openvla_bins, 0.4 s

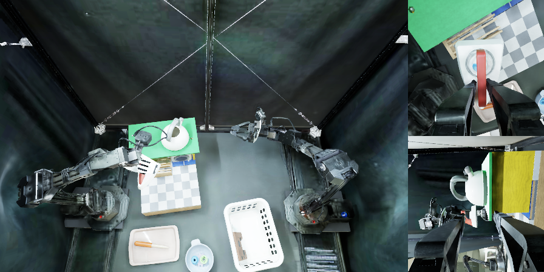R 132 -25 1128, -99 -14 6, -1 44 90, 36. L -235 125 978, 9 26 96, 95 28 -16, 11. Camera 1244, 0 -44 -90

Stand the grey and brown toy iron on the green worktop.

128 128 128 128 128 128 154 113 92 137 129 120 111 0
